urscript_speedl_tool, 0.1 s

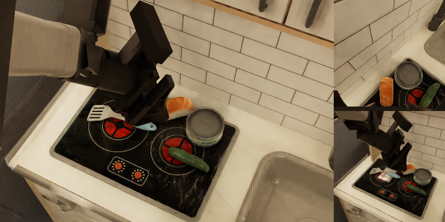R -17 596 388, 75 63 20, 29 -4 -95, 56. Camera 658, 0 85 53, 100 0 0

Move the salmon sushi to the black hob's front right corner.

speedl(in_tool([-0.034, -0.013, 0.068, 0.06, 0.04, 0.00]), a=5)
rq_move(70)
